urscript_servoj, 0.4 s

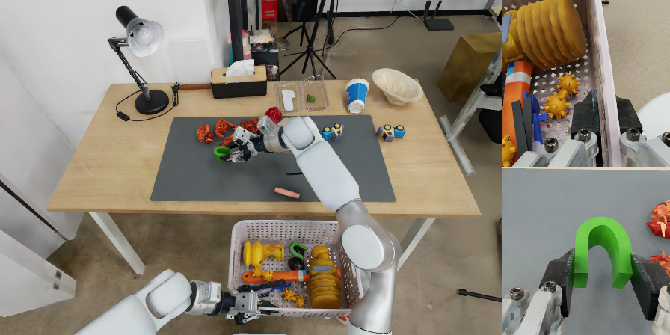R joints -118 -83 81 40 106 -19 -58, 687 130 79, 24 81 -53, 97 -21 12, 41. L joints 50 51 -46 -138 -116 1 45, 214 -29 -18, 4 -82 -57, -99 3 -10, 4. Camera -3 -14 863, 62 5 -78, 2 -100 -5
servoj([-2.0573, -1.4548, 1.4219, 0.6988, 1.8561, -0.3293, -1.0194]) # right
rq_move(150) # right
servoj([0.8811, 0.8946, -0.7955, -2.4139, -2.0185, 0.0235, 0.7854]) # left
rq_move(246) # left

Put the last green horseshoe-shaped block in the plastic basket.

servoj([-2.0391, -1.3983, 1.5123, 0.7668, 1.7846, -0.3562, -0.9907]) # right
rq_move(255) # right
rq_move(255) # left
